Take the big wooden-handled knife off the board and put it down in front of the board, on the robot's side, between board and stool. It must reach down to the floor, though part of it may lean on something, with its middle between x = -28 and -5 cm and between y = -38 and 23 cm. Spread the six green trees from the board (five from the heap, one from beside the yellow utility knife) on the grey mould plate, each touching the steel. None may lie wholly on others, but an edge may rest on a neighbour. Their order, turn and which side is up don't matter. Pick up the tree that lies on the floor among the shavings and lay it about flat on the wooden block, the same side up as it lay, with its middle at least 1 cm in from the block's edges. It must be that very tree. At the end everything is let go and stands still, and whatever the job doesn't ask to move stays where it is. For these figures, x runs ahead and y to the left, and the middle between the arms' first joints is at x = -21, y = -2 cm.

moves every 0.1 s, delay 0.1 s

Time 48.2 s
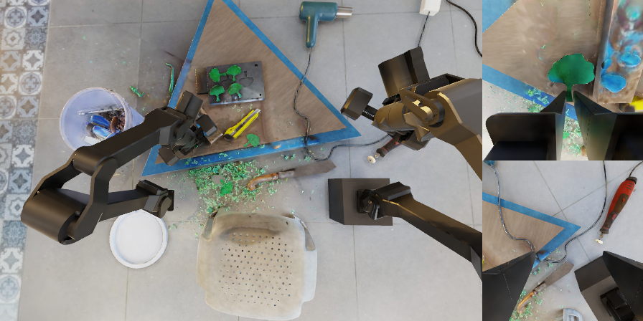C583 R577642290512597520586500450086 L452679284499600501580501560007

L535490545501512500500
L541498552501512500500
L540498552501513500500
L540498552501513500500
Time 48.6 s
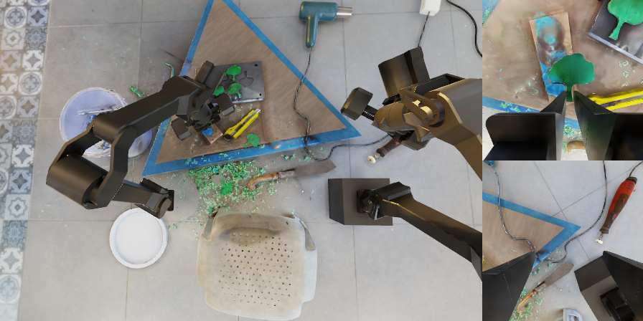C583 R577642290512597520586500450086 L466674303500600502589499546007

L541498552501512500500
L541498551501512500500
L540498552501513500500
L540498552501513500500
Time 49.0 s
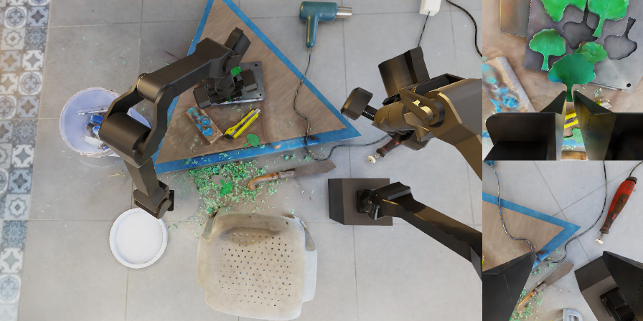C583 R577642290512597520586500450086 L483674323500600503595499530007

L540498552500512500500
L534507543501511500500
L527515535502511500500
L514522519501507500500
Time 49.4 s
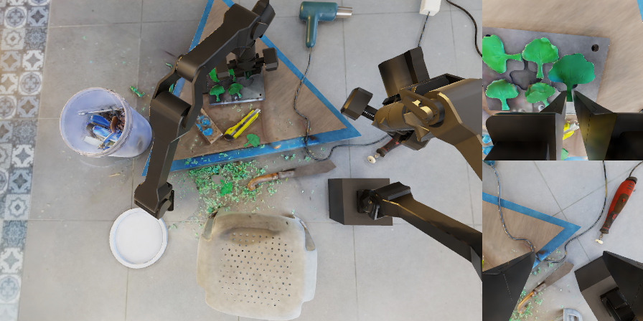C583 R577642290512597520586500450086 L497677342501600504599499514007

L505522507500504500500
L500514500
L501505500
hold
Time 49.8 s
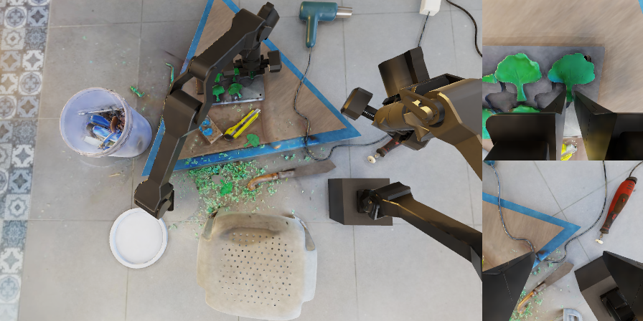C583 R577642290512597520586500450086 L500684345501600504600499509007

hold
hold
hold
L499500500499500500514
L500499500499500500514
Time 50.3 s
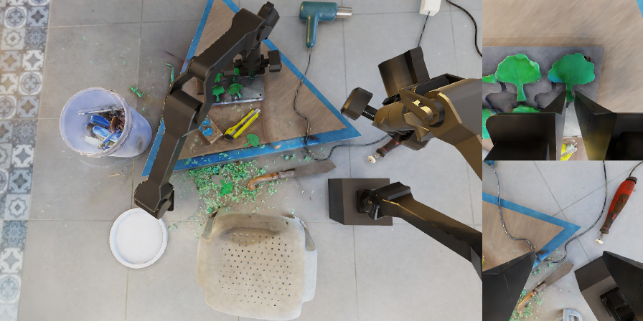C583 R577642290512597520586500450086 L500683345501600504600499509010

L500487495500505501508
L499476492500509501500
L498480469500517501500
L496489450500522501500
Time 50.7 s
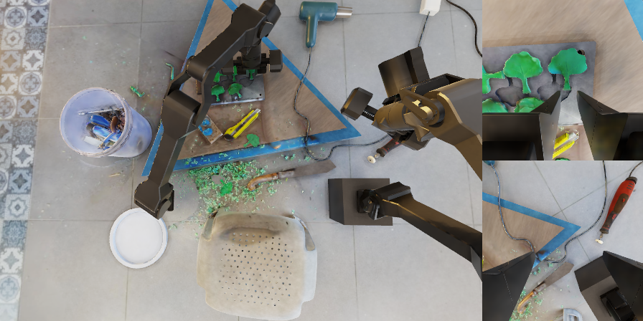C583 R577642290512597520586500450086 L500677342501600503600499500020

L495499437499524502500
L496500435499525502500
L496500435500525501500
L495501434499525501500
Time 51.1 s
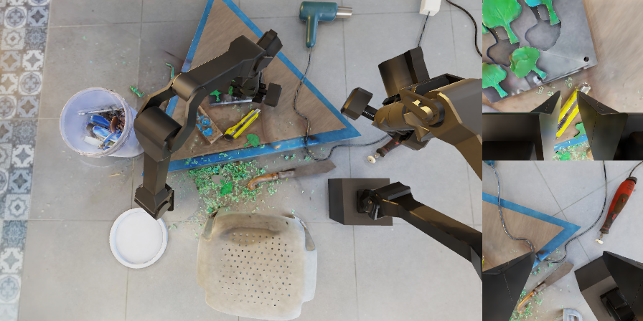C583 R577642290512597520586500450086 L498676318500600502594501467020

L495501434499525501500
L495501434499525501500
L496513447499525501500
L497524460499525501500
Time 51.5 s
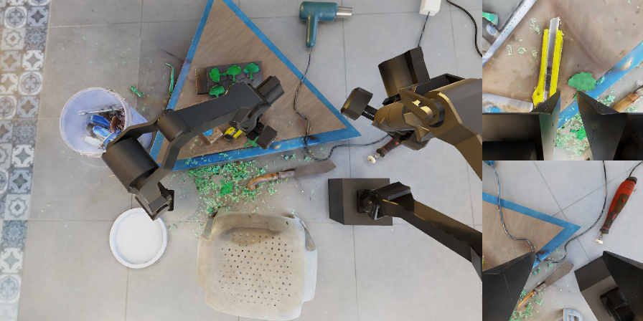C583 R577642290512597520586500450086 L496676291499600501577501436020

L498528480499516501500
L500526493499507500500
L500515501
L500505500
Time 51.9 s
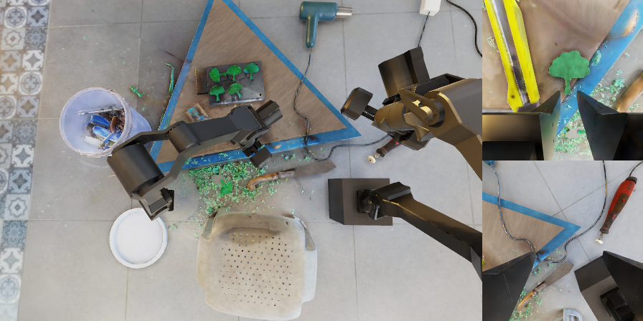C583 R577642290512597520586500450086 L496686284499600500564501423020

hold
hold
hold
hold
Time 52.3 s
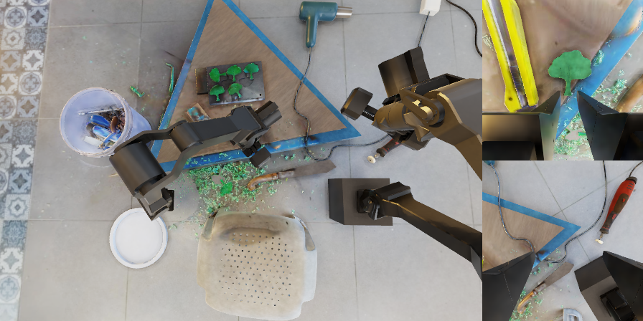C583 R577642290512597520586500450086 L495687284499600500564501423020

L501501501
L501503502501501500500
L501505502
L500505501
L500504500
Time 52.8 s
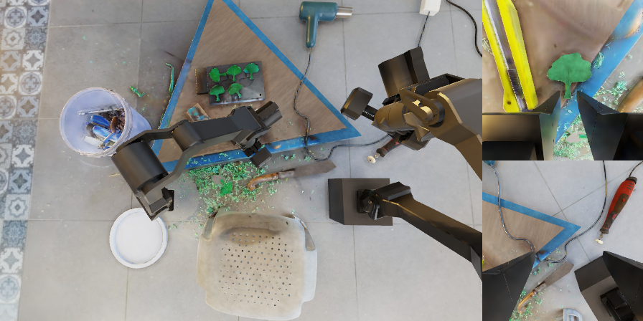C583 R577642290512597520586500450086 L496688284499600500563501422020

L500503500
L500503500
L500503500
L499503500
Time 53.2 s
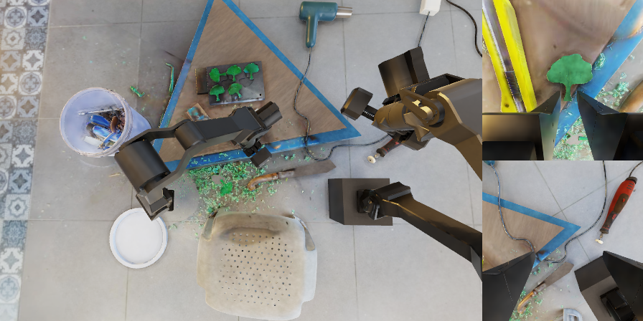C583 R577642290512597520586500450086 L496689284499600500563501422020

L499503500
L500503499
L500502500
L500500500
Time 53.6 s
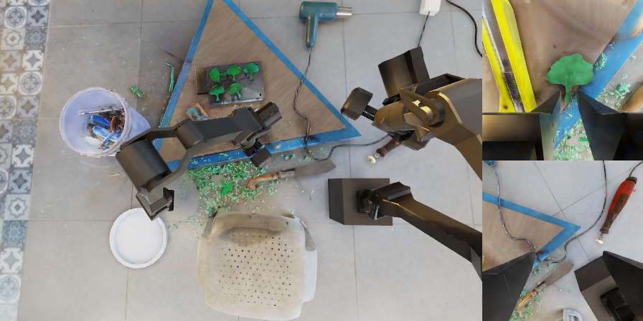C583 R577642290512597520586500450086 L496689284499600500563501422020

L500500500
L499500499
L499499500
hold
L499500500500500500495
L500500500500500500495
L500500500500500500491
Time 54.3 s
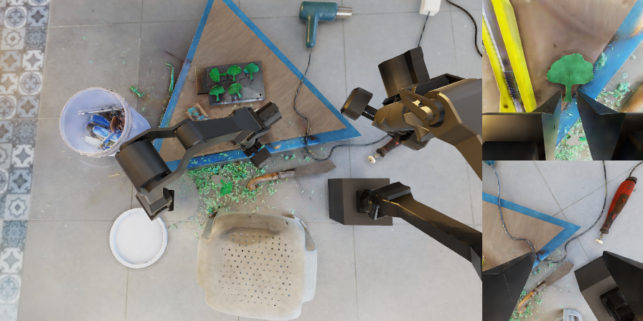C583 R577642290512597520586500450086 L496689284499600500563501422015

L500500499500500500494
L500500500500500500495
L500500500500500500495
L500486500500497500495
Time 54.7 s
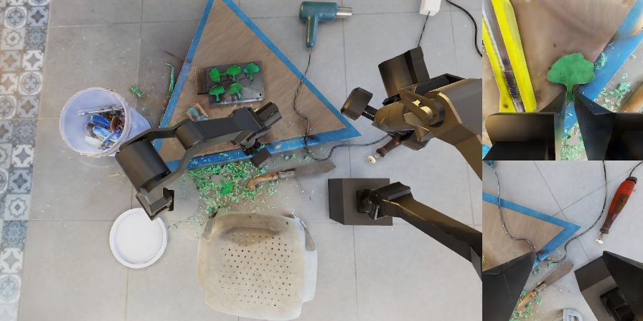C583 R577642290512597520586500450086 L496689284499600500563501422008

L501471500500494500495
L502463513500483500506
L503464524500473500500
L506477547500468499500
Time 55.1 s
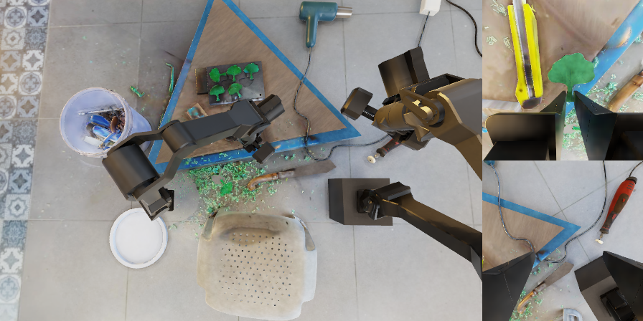C583 R577642290512597520586500450086 L497679287499600500574501433008

L508492562500468500500
L508500570500468500500
L509499569500468500500
L508506560500469499500
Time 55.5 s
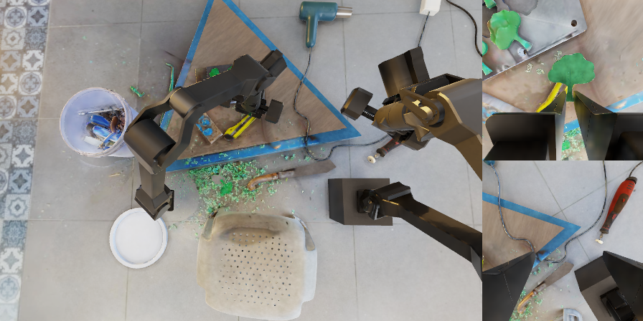C583 R577642290512597520586500450086 L500675312499600500596501472008

L507513552500471499500
L504521529499480500500
L501523510499488500500
L500516500499496500500
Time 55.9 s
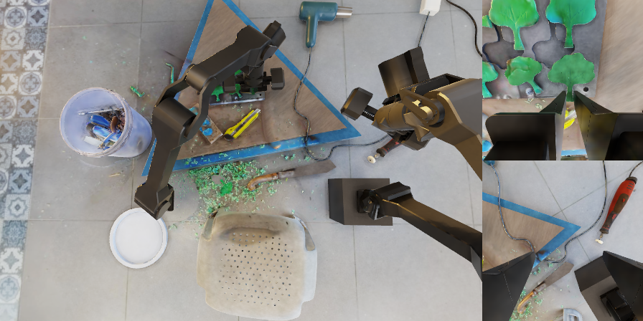C583 R577642290512597520586500450086 L501681329498600499600502506008

L500506500
hold
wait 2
L500500500500500500514
L500499500500500501513
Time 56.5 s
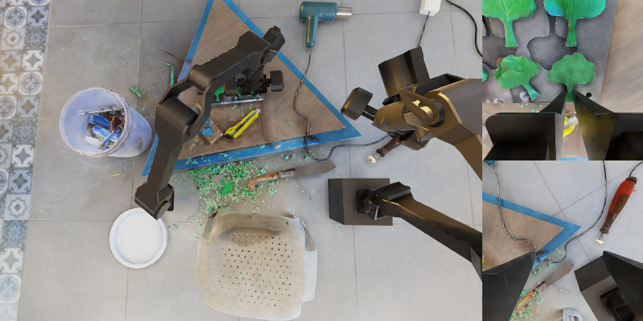C583 R577642290512597520586500450086 L501684329498600499600502508010

L500488498500507500508
L498477496500514500500
L491479476500530500500
L485486458501542501500
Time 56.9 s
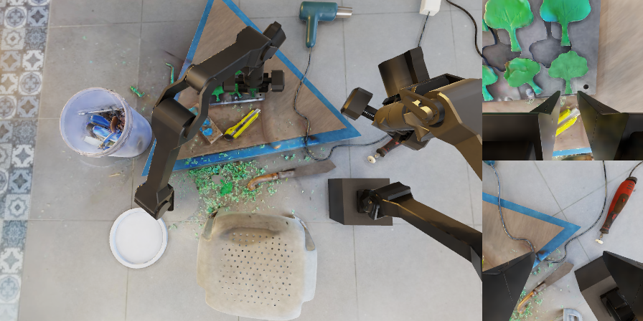C583 R577642290512597520586500450086 L500678327499600499600501494021

L481496444501548501500
L480499441501548500500
L478501440500548500500
L478502440500548500500
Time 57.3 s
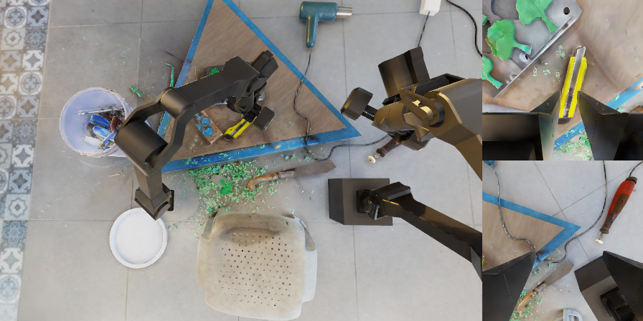C583 R577642290512597520586500450086 L493676305499600500576501435021

L478501440501548501500
L478501439501549501500
L478501440501549501500
L478502440500548500500
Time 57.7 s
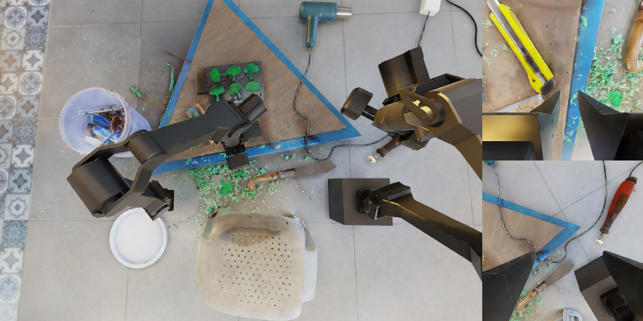C583 R577642290512597520586500450086 L485675280499600500517500402021

L478503440500548500500
L479503441500548500500
L484517455501549500500
L489532469501549500500
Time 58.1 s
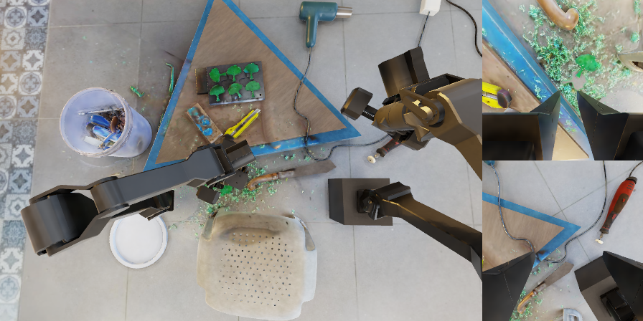C583 R577642290512597520586500450086 L476677256500600500452500412021

L494544486501535500500
L497550496500521501500
L499541501500508500500
L500529501
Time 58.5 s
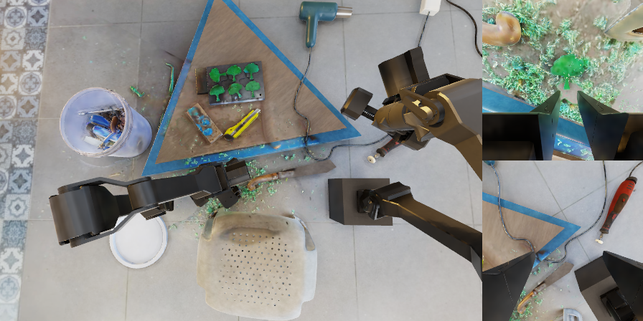C583 R577642290512597520586500450086 L474693250501600500419501441021

L500514500
L501505500
L500500500
hold
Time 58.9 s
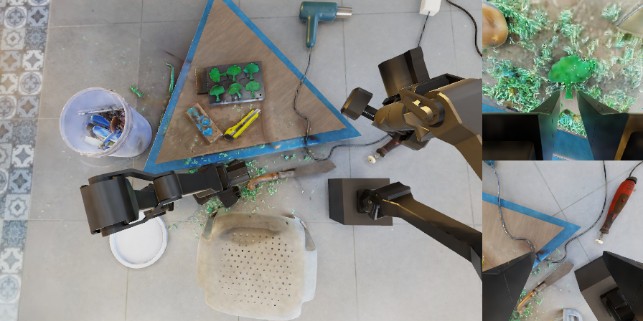C583 R577642290512597520586500450086 L473699250501600500418501442021

hold
hold
L501502501500498500500
L500503502500496500500
L500504503500495500500
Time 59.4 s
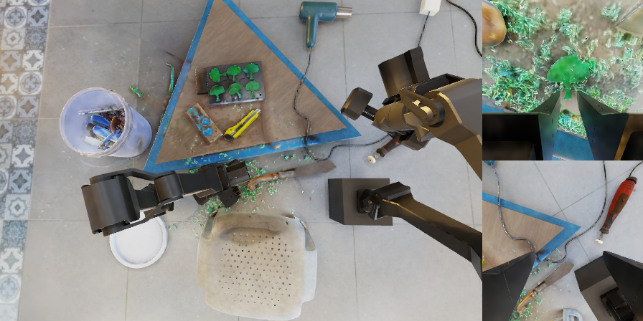C583 R577642290512597520586500450086 L473699250501600500419501441021

L499504502500495500500
L499504501500497500500
L499503500
L499503500
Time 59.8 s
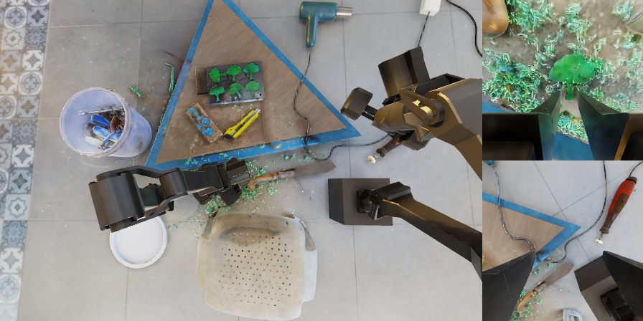C583 R577642290512597520586500450086 L474701251501600500423501436021

L499503499
L499503500
L499503500
L500500500
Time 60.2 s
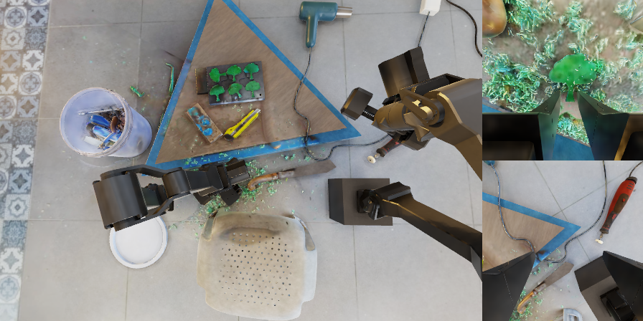C583 R577642290512597520586500450086 L474701251501600500423501437021

L500500500
L500500500
L499499500
L500498500
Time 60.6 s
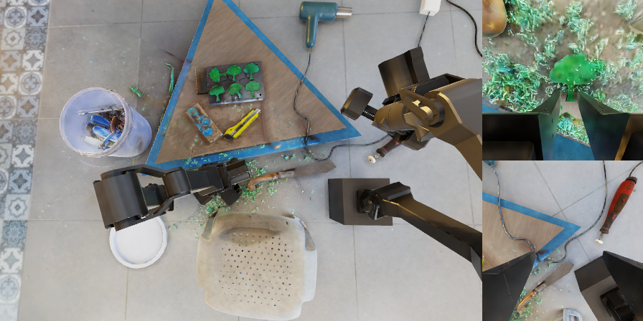C583 R577642290512597520586500450086 L474701251501600500423501437021

hold
hold
hold
hold
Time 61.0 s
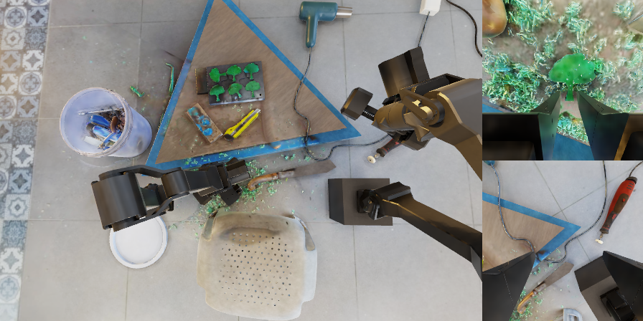C583 R577642290512597520586500450086 L473701251501600500423501437021

L500500500500500499495
L499500500500500500495
L499500500500500500491
L500500500500500500494
L500500500500500500495
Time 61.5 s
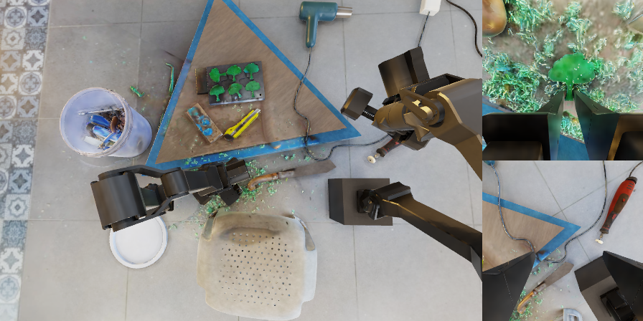C583 R577642290512597520586500450086 L473701251501600500423501436011

L500500500500500500495
L500484500500500500495
L500468500500500500495
L499453500500500500495
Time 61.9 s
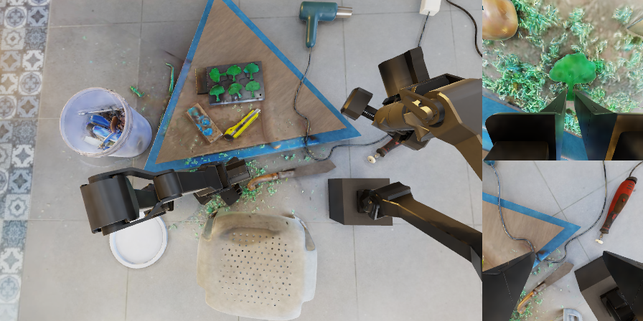C583 R577642290512597520586500450086 L474697251502600501423502436008

L500447500500500500495
L496452511500500500506
L490462521
L484480541501501500500
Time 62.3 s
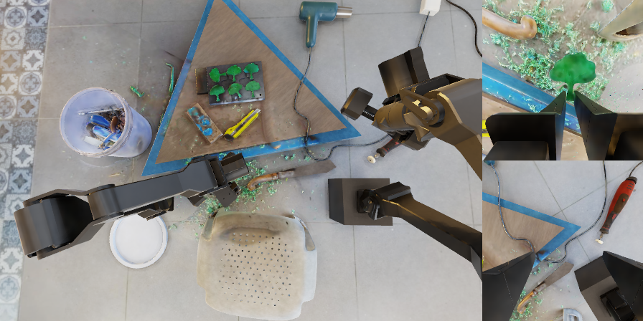C583 R577642290512597520586500450086 L473678254501600500423501436008

L479493554
L475499562
L475500561
L475500561
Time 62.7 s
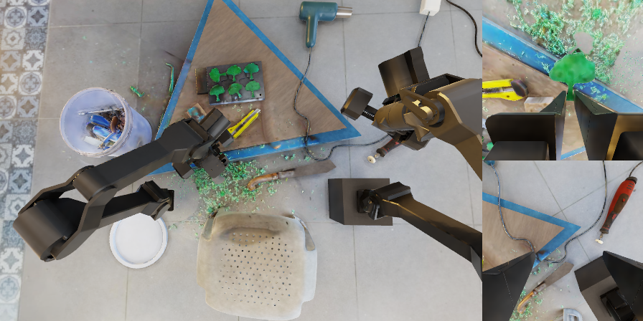C583 R577642290512597520586500450086 L464675275501600501422501437008

L476500561500501501500
L476500562
L475501561
L479507553
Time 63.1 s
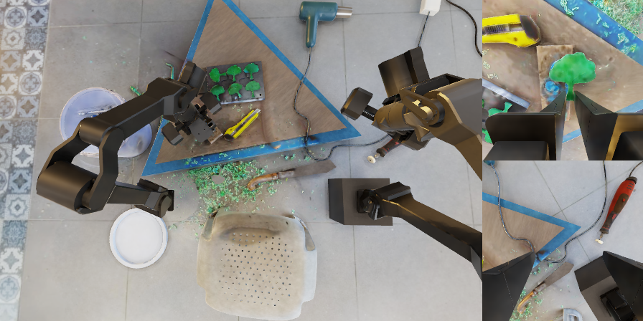C583 R577642290512597520586500450086 L455675300501600500422501437008

L482514544
L491520524
L496521509
L500514500
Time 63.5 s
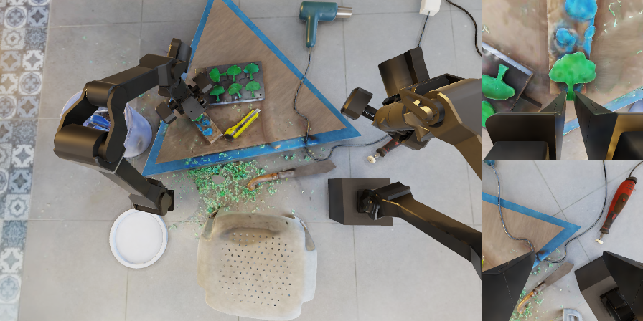C583 R577642290512597520586500450086 L449681314501600500422501438008

L500505500
hold
hold
hold
L500500500500500501514
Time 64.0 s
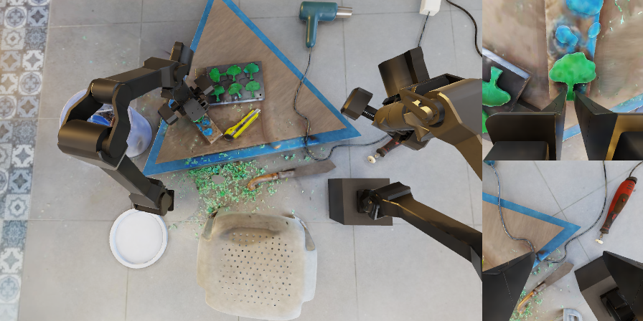C583 R577642290512597520586500450086 L449683314501600500422501438008

L500500499500500501513
L500490500500500500508
L500480499
L499464500500500500540
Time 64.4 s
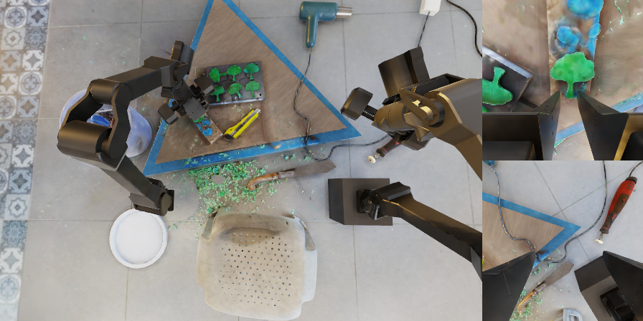C583 R577642290512597520586500450086 L449681314501600500422501438021

L498454500500500501540
L494447501500500501540
L491446502500500501529
L488452502500500501516
